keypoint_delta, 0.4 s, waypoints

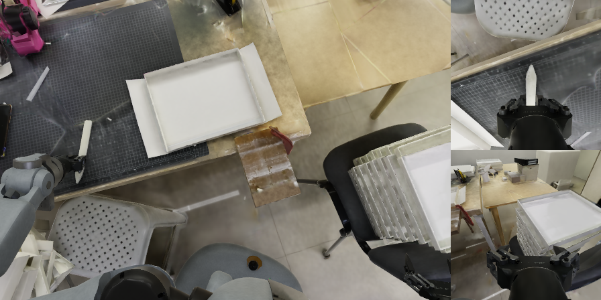R 509 991 -5, 11 61 79, 99 0 -14, 102. L -435 1102 282, 3 90 43, -100 0 8, 23. Camera 1114, 0 96 27, 100 0 0

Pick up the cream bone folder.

L547433529511501497465500505
